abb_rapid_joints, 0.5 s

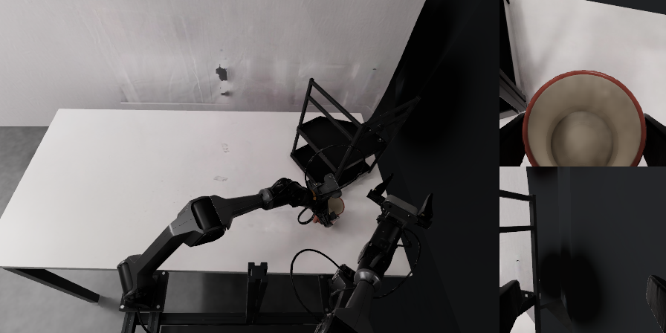R joints -34 41 -8 -2 -40 1, 216 -446 286, 79 -58 19, -59 -80 4, 99. L joints -65 133 -110 -21 27 20, 248 -279 107, 17 -70 -69, -97 -25 1, 81. Camera -181 -2 951, 57 -1 -82, 1 -100 2
T_ROB_R: MoveAbsJ [-34.2,41.5,-7.7,-1.5,-39.8,1.4], vmax, fine, tool0;
T_ROB_R: g_MoveTo 98.5;
T_ROB_L: MoveAbsJ [-64.7,132.9,-110.4,-21.4,27.3,20.1], vmax, fine, tool0;
T_ROB_L: g_MoveTo 80.5;

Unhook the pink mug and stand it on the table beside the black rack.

T_ROB_R: MoveAbsJ [-33.8,41.4,-7.7,-0.3,-40.0,0.3], vmax, fine, tool0;
T_ROB_R: g_MoveTo 99.8;
T_ROB_L: MoveAbsJ [-65.6,135.7,-113.8,-19.7,25.9,18.2], vmax, fine, tool0;
T_ROB_L: g_MoveTo 39.8;
